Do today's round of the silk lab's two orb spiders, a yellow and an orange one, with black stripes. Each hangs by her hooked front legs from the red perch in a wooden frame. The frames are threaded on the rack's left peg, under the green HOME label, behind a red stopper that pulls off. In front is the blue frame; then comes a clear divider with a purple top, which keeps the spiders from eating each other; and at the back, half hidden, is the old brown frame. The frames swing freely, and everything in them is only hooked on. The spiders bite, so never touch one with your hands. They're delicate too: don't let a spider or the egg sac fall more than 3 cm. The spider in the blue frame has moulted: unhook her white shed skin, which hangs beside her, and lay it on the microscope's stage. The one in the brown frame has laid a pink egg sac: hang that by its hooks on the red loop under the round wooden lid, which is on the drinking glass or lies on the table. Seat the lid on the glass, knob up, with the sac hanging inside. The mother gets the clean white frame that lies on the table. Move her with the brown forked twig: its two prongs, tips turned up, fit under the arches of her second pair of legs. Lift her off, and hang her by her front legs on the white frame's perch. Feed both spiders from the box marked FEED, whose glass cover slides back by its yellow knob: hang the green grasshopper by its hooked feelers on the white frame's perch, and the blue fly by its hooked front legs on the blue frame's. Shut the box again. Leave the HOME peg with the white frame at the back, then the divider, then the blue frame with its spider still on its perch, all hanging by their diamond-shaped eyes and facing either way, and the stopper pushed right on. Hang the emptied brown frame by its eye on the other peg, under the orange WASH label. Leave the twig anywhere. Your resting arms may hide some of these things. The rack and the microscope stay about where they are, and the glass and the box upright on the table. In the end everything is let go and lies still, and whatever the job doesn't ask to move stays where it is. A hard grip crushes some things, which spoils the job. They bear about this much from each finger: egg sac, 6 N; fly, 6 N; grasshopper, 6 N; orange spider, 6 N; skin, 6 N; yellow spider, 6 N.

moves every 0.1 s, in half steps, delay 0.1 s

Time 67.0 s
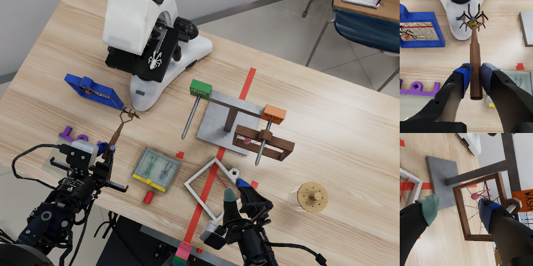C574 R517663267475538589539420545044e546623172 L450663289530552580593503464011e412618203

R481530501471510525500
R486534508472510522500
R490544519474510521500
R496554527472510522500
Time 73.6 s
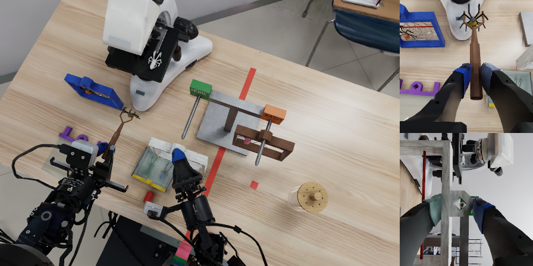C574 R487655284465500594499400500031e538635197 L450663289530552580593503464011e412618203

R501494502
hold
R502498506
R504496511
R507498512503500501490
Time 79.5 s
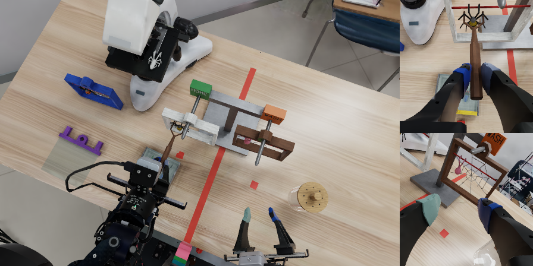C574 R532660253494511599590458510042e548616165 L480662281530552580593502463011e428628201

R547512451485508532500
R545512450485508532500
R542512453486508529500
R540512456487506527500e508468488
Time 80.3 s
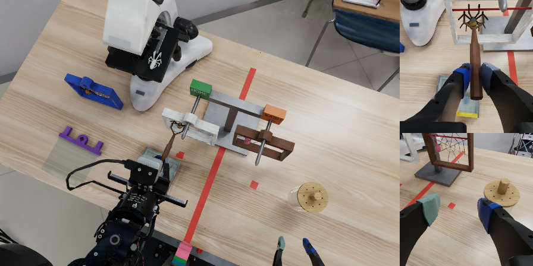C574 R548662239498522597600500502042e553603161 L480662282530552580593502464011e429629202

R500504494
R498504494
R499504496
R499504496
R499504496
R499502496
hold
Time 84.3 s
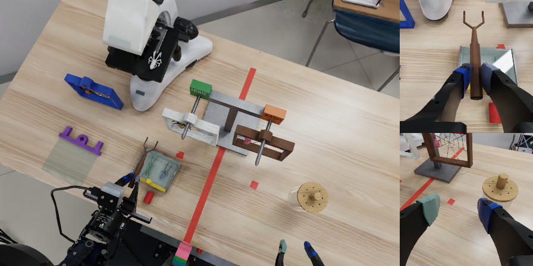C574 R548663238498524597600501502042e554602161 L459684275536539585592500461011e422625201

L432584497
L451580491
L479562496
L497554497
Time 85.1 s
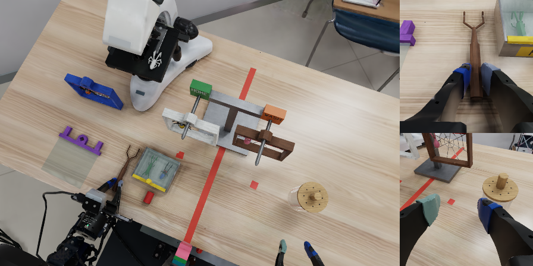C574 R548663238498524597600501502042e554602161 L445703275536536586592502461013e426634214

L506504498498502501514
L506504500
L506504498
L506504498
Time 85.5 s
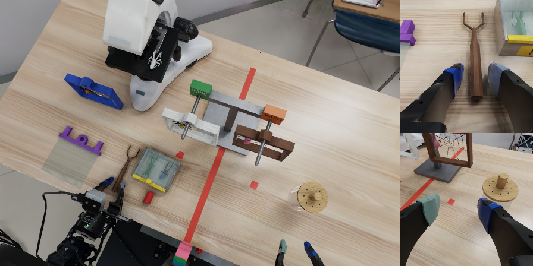C574 R548663238498524597600501502042e554602161 L445703275536536586592502461028e427634214

L503504497
L503502497
L501502497
hold
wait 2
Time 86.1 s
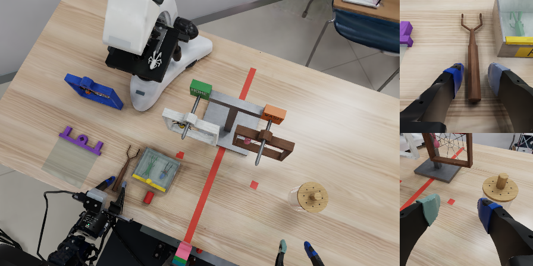C574 R548663238498524597600501502042e554602161 L446703275537536586592502460028e426633214

L496484489
L492464480
L499452477491500506500
L511448489485500510500
L530446501480500508500
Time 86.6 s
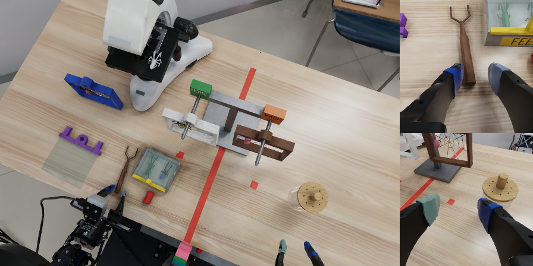C574 R548663238498524597600501502042e554602161 L448700269537546581591501458028e422628207

L536452503478500509500
L539452506478500509500
L539456501476502510500
L544458502474502510500
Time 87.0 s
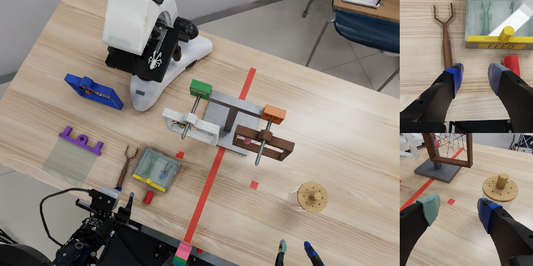C574 R548663238498524597600501502042e554602161 L454694267531566568591501458028e418622201

L546460501474502510500
L545470510481502507500
L540480519487502505500
L525498525
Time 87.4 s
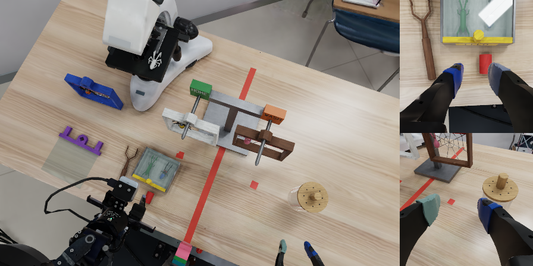C574 R548663238498524597600501502042e554602161 L462690264525582552590500456028e418623202

L518508529
L506508519
L504500511
L504494509
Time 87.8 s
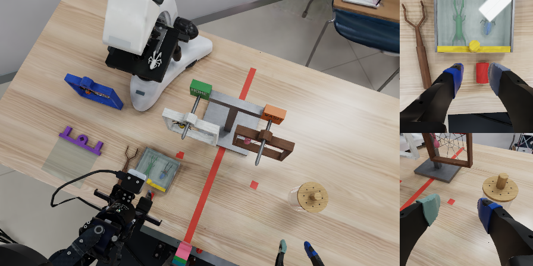C574 R548663238498524597600501502042e554602161 L464692267524583550590501456028e420626205

L502494510
L502494510
L502494510
L500496506
L500496504
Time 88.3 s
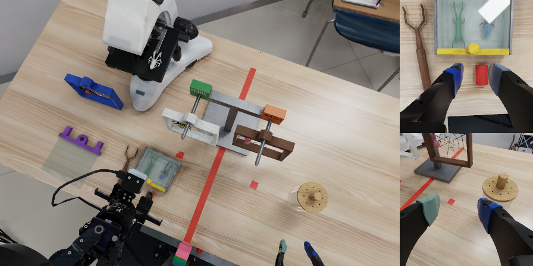C574 R548663238498524597600501502042e554602161 L465692268525582551590500456028e420626205

hold
hold
L504510511
L508522520
L510528524499498498500
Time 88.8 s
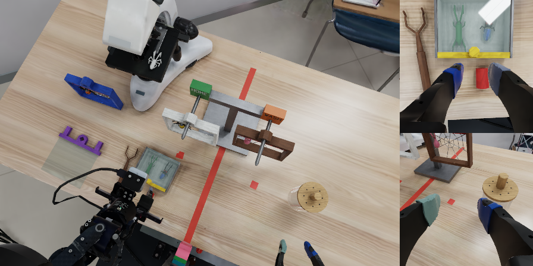C574 R548663238498524597600501502042e554602161 L465692270525582552590501456028e421627206

L511528522
L507518512
L503508503
L503502497499500498481
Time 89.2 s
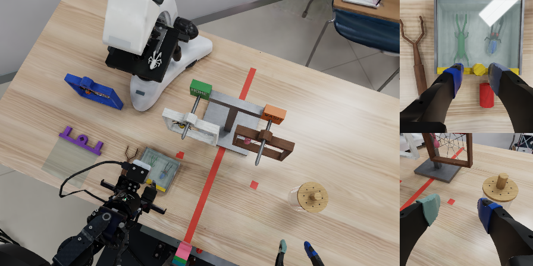C574 R548663238498524597600501502042e554602161 L466696274525582552590500457028e423630210

L503500497499500498481
L501502497500500500489
hold
hold
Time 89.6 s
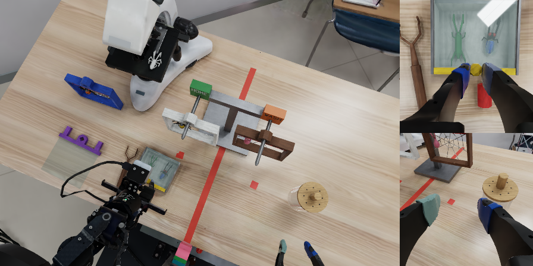C574 R548663238498524597600501502042e554602161 L467696273526581552590499457013e423630210

hold
L499502498500500500505
hold
hold
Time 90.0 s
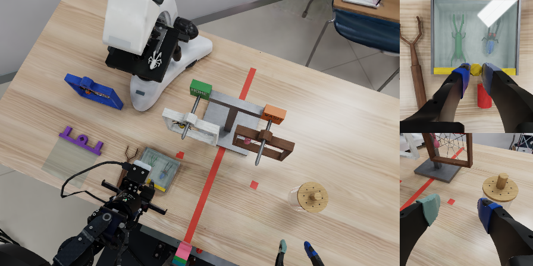C574 R548663238498524597600501502042e554602161 L467696274526581552590499457013e424630210

hold
L509500516
L516500535
L520500546
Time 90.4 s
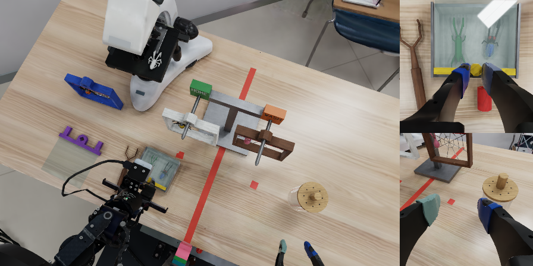C574 R548663238498524597600501502042e554602161 L468696275526581553590499457013e424631211

L522500549
L523500551
L523500551
L521500548
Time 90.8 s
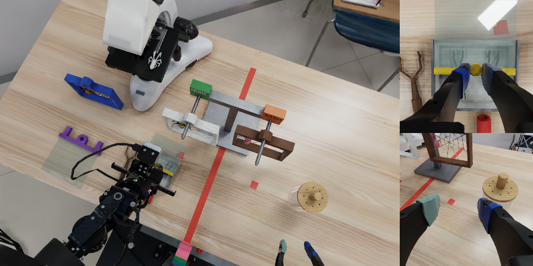C574 R548663238498524597600501502042e554602161 L472696285526581553590499457013e429635218

L519500546
L510500526
L502500510
L499498503500500500518
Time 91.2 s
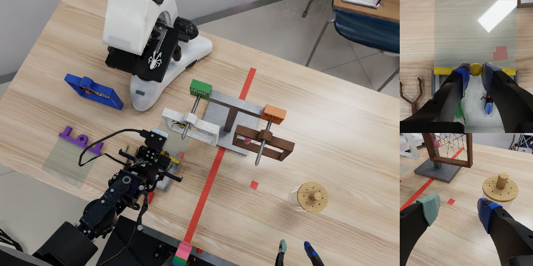C574 R548663238498524597600501502042e554602161 L476696292526581553590499457013e432638224

L498500501498500501518
L498500501500500500512
L501498504
L501496502
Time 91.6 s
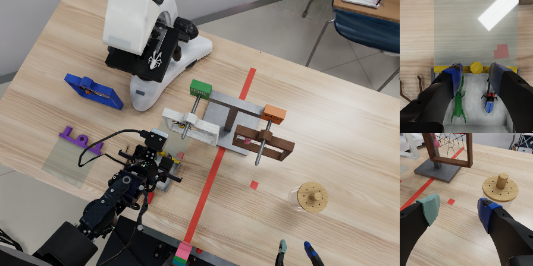C574 R548663238498524597600501502042e554602161 L475697292525582552590499457030e432638224

hold
hold
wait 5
L500486500
L500470500
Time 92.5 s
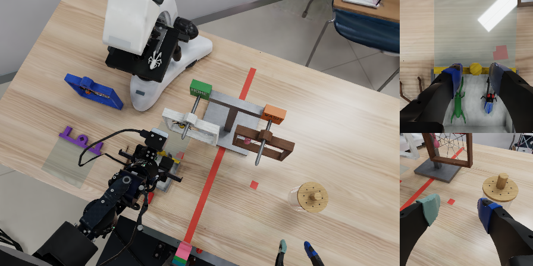C574 R548663238498524597600501502042e554602161 L476696292526581552590499457030e432638224

L493470492496500501500
L483480483493500505500
L472490468488500507500
L466494458484500509500
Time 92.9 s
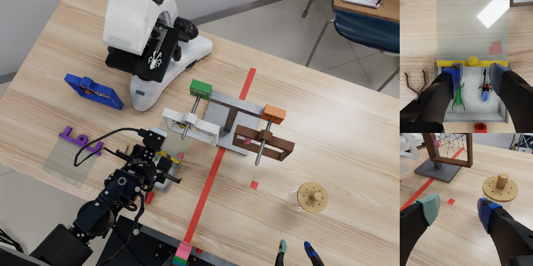C574 R548663238498524597600501502042e554602161 L475691289525584549590499456030e430637223

L463498467488500507500
L468500480491500504500
L470506488490498506496
L471510488488500507500
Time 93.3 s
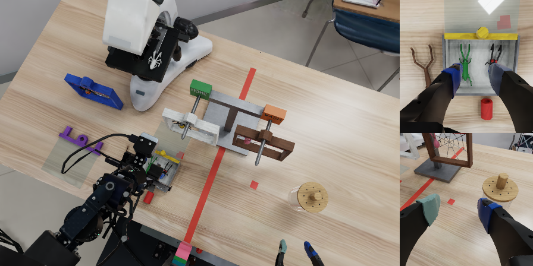C574 R548663238498524597600501502042e554602161 L468691284521589541590499457029e426635221

L480520493484500509500
L486528497482500509500
L496518501489500504500
L500508500
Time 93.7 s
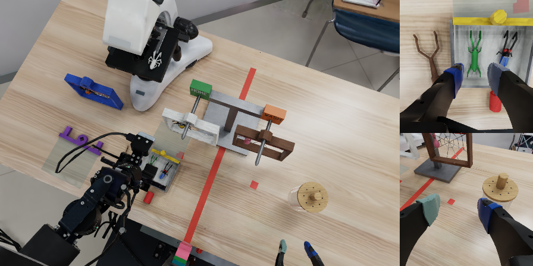C574 R548663238498524597600501502042e554602161 L465694282516593532590499457027e426635223

hold
hold
hold
hold
hold
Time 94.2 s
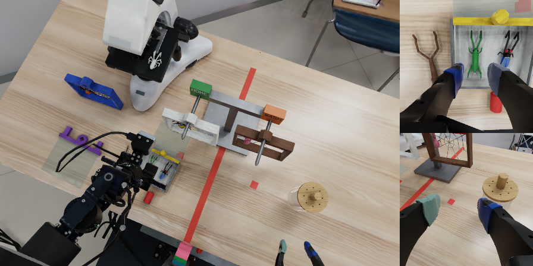C574 R548663238498524597600501502042e554602161 L465695282516594531590499457027e426635224

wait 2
L499506498489500504492
L500514496478500509492
L503520501476500510494
L503526501474500510500
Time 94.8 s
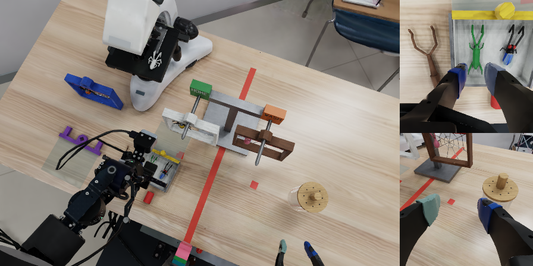C574 R548663238498524597600501502042e554602161 L464697282512597521590499457019e428636228

L502532499483498507500
L503532503
L501522497
L501510497
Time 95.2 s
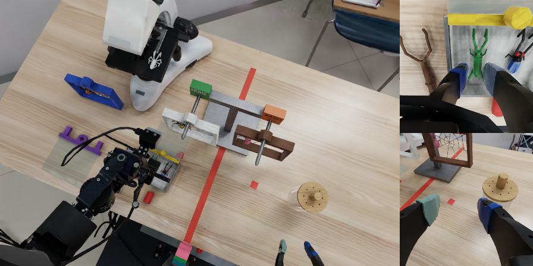C574 R548663238498524597600501502042e554602161 L464703282508599511591498458018e432638233

L503500503501500497491
L503500501501500497491
L501500502500500500495
hold
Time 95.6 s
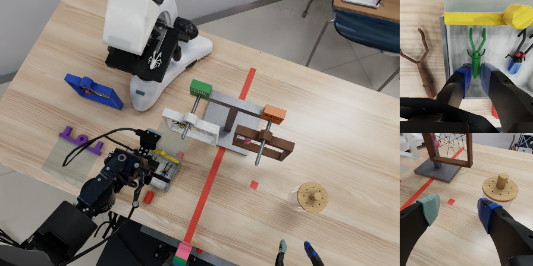C574 R548663238498524597600501502042e554602161 L465703282508599511590497457009e432638233

hold
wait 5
L500474500
L502450499502500499500
L514440509519500493500
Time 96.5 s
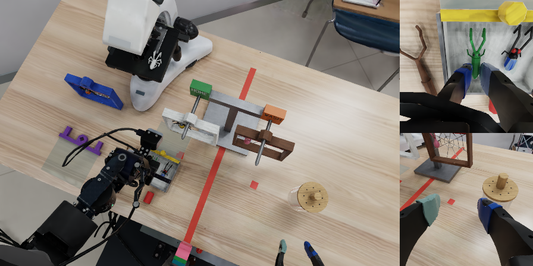C574 R548663238498524597600501502042e554602161 L466701281509599510590496457009e432638232

L517444510532498487500
L524460506535498486500
L525470507536498488500
L527478504535498486500
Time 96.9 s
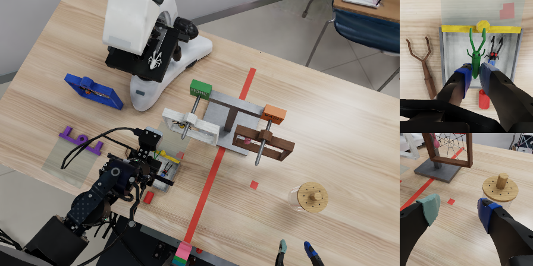C574 R548663238498524597600501502042e554602161 L469691283516594531591498458009e429637226

L532478500535498484500
L530480501535498486500
L531480503535498486500
L530480501535498484500
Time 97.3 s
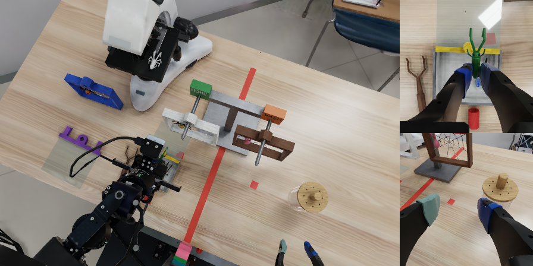C574 R548663238498524597600501502042e554602161 L476686285525580555591499459009e429635217

L528482500533498485500
L525484499532498487500
L528484500533498487500
L530484499533498487500
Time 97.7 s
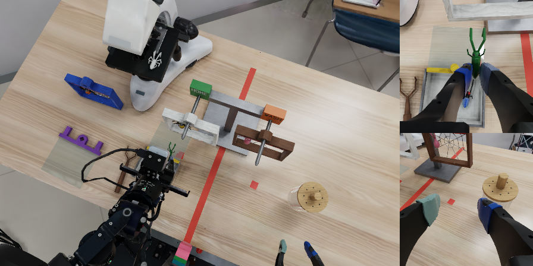C574 R548663238498524597600501502042e554602161 L482681287532560574592499461009e431635211

L528486500532498487500
L529484501533498487500
L529484501534498488500
L529484503534498488500
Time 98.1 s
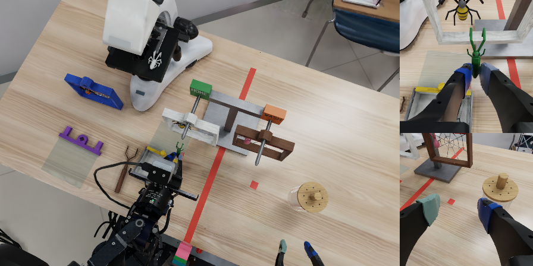C574 R548663238498524597600501502042e554602161 L487678287535536586593499463009e436635209

L529482503535498486500e523512521
L529482503535498486500e525514529
L530484505534500488500
L531486507532500487500
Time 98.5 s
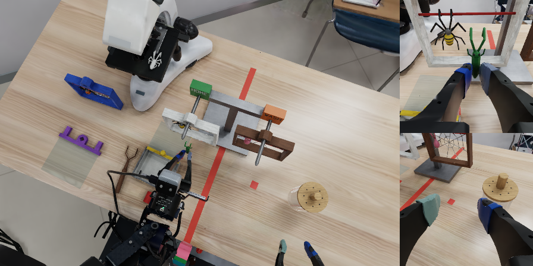C574 R548663238498524597600501502042e554602161 L493673288536509593593499464009e442637213

L528486510530498488500
L521492520519498493500
L514500529507498497500
L506500521e503506529
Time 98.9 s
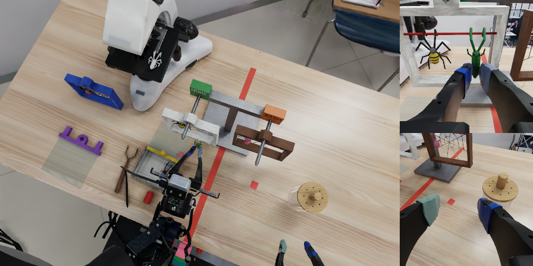C574 R548663238498524597600501502042e554602161 L499671291536490593593499464009e449639218

L501498508e494502517
L504498499
L496500501
L496498501
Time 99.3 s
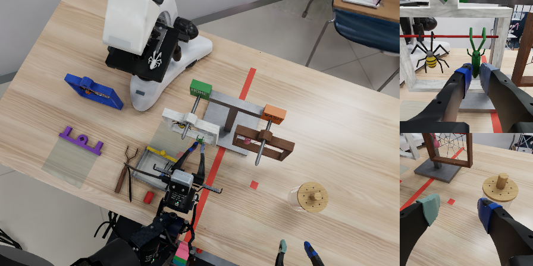C574 R548663238498524597600501502042e554602161 L500671293535490593594498465009e450640221

L496498501
hold
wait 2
L503500512
L507500523497502499500
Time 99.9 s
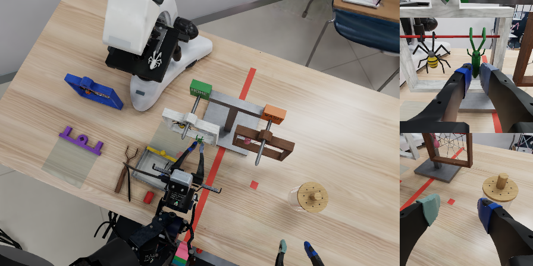C574 R548663238498524597600501502042e554602161 L500671293535489593594498465009e450640222

L511500532
L511500532
L507502519
L502504506e497500514
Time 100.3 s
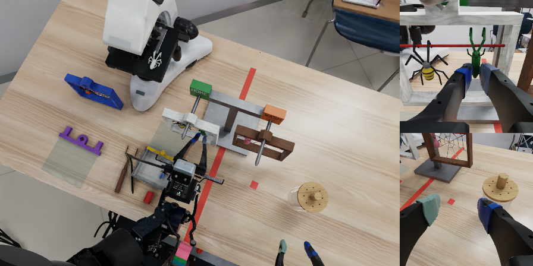C574 R548663238498524597600501502042e554602161 L501670298536489593593498464009e451640226

L500516500e502500516
L504524499
L500522500
L504510499
